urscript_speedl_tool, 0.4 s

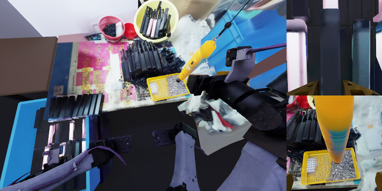R 229 262 175, -11 54 83, 99 -1 14, 93. L -413 714 -141, -6 92 39, 98 -2 20, 22. Camera 565, 7 93 35, 100 -8 0

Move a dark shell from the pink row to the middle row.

speedl(in_tool([0.000, 0.000, 0.000, 0.00, 0.00, 0.00]), a=5) # right
rq_move(0) # right
speedl(in_tool([-0.012, 0.004, 0.030, 0.00, 0.00, 0.00]), a=5) # left
rq_move(225) # left
